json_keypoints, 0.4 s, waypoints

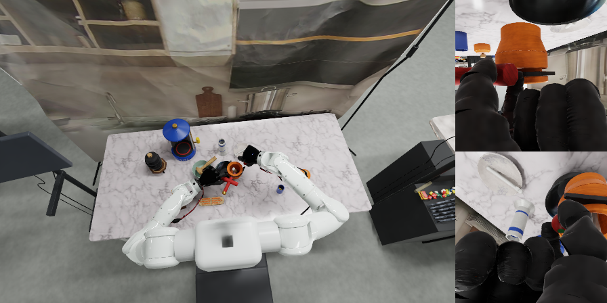R 441 -128 188, -16 29 -94, -89 -46 0, 14, tips 9 -146 196, -4 -159 184, -12 -132 120, 20 -127 119, 24 -145 107. L 379 -10 143, -13 -78 -61, 80 -44 40, 20, tips -10 141 207, -4 164 191, -15 134 118, 3 130 109, 11 131 104. Camera -125 -11 1367, 48 -2 -88, -9 -100 -3
{"right": {"points": [460.0, -163.4, 301.5, 456.3, -120.2, 188.3, 426.3, -135.9, 188.4], "thumb": [9.0, -146.4, 196.1], "index": [-4.3, -158.9, 183.6], "middle": [-11.7, -132.1, 120.1], "ring": [20.0, -127.0, 119.2], "little": [24.1, -144.7, 107.2]}, "left": {"points": [395.4, 84.3, 216.3, 395.6, -18.7, 151.4, 363.1, -0.7, 135.4], "thumb": [-9.6, 140.8, 207.4], "index": [-4.3, 164.1, 191.1], "middle": [-14.8, 134.2, 117.7], "ring": [3.3, 130.1, 109.5], "little": [11.0, 131.3, 104.2]}}

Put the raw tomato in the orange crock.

{"right": {"points": [451.9, -114.9, 297.1, 440.5, -74.0, 184.4, 423.2, -84.0, 184.3], "thumb": [8.5, -147.1, 195.7], "index": [-4.3, -159.2, 183.8]}, "left": {"points": [394.3, 84.1, 215.7, 386.3, -14.3, 146.8, 370.2, -5.4, 138.9], "thumb": [-10.9, 141.1, 207.5], "index": [-4.7, 164.8, 191.5]}}
